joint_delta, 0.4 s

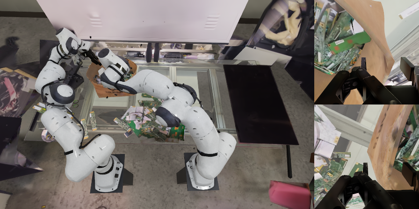R joints 48 43 -1 -68 -10 109 115, 539 214 186, 12 -13 -98, 92 40 6, 59. L joints 46 66 -59 -58 26 104 63, 758 424 164, 7 -44 -90, 88 46 -15, 59. Camera -148 -1 1168, 46 -2 -89, -2 -100 1

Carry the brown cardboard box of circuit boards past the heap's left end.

R515462501549502413501528 L512450490541465419513528
